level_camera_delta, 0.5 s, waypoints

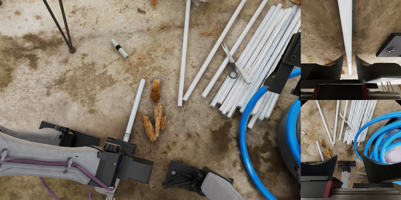R 281 387 99, 15 89 44, 95 0 -31, 87. L -89 681 -26, -2 100 0, -96 -2 26, 40. Camera 696, 0 98 18, 100 0 0

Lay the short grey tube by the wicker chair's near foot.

R500500500 L499501498499501500500
